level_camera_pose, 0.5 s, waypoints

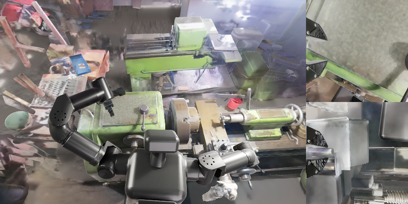R 470 1485 340, 8 99 15, -7 -15 99, 19. L -271 1037 607, 0 100 0, 48 0 -88, 39. Camera 1154, 2 83 56, 100 -2 0
R618871335508599515493485599019 L432759402500600500548500412039

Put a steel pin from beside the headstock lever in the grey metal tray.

R617871336508599514493486599017 L432759402500600499547500412040
